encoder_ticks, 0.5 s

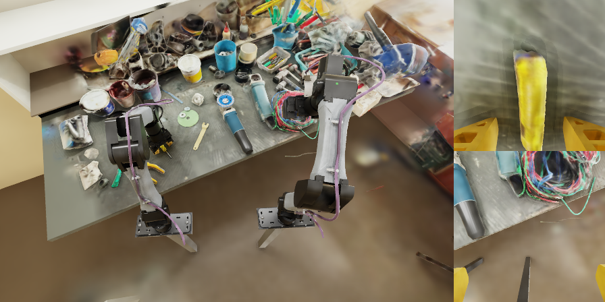R joints -13 77 97 -84 -7 -11, 269 -277 308, 44 1 -90, -1 -100 -2, 93. L joints 6 113 71 -50 0 -31, 339 262 12, -2 -1 -100, 59 -81 -1, 45. Camera -197 -13 925, 48 -1 -88, -6 -100 -2
1897,2924,3148,1090,1973,1921,93,2112,3335,2861,1483,2051,1697,45

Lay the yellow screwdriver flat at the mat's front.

1897,2924,3148,1090,1973,1921,93,2112,3333,2850,1499,2051,1696,0
